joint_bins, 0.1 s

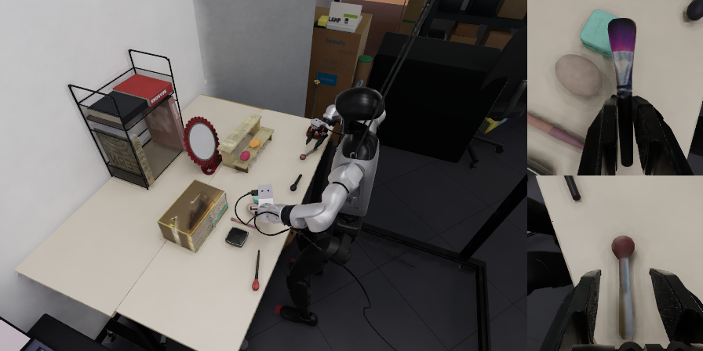R joints 19 -73 -8 0 37 -4 66, 197 -245 58, 32 68 -66, 91 -42 0, 41. L joints -49 95 -70 -9 -60 3 -44, 246 184 65, 25 -65 -72, -91 -41 6, 12. Camera -14 859 974, 26 -65 -71, -93 -37 0

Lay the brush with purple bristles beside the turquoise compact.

127 128 128 129 128 128 128 125 128 127 129 113 115 137 153 0
